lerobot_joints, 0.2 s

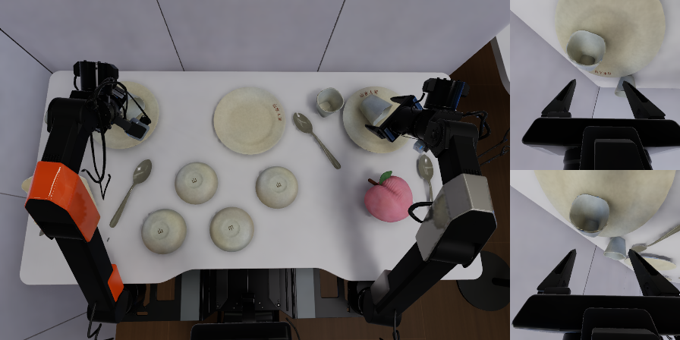R joints -8 123 -103 39 20 127, 479 -340 110, 53 24 -81, -70 66 -26, 86. L joints -4 129 -122 57 18 120, 481 351 103, 44 27 -86, -81 54 -24, 87. Camera 152 -2 850, 23 -2 -97, 1 -100 2
{"right_j1.pos": -8.2, "right_j2.pos": 122.6, "right_j3.pos": -102.9, "right_j4.pos": 39.1, "right_j5.pos": 19.8, "right_j6.pos": 126.9, "right_grip.pos": 92, "left_j1.pos": -4.4, "left_j2.pos": 129.3, "left_j3.pos": -122.4, "left_j4.pos": 57.1, "left_j5.pos": 18.0, "left_j6.pos": 120.3, "left_grip.pos": 93}

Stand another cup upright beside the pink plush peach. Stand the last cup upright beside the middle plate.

{"right_j1.pos": -10.0, "right_j2.pos": 123.3, "right_j3.pos": -103.4, "right_j4.pos": 39.3, "right_j5.pos": 19.0, "right_j6.pos": 123.5, "right_grip.pos": 92, "left_j1.pos": -5.5, "left_j2.pos": 129.0, "left_j3.pos": -122.5, "left_j4.pos": 55.8, "left_j5.pos": 15.5, "left_j6.pos": 120.1, "left_grip.pos": 92}
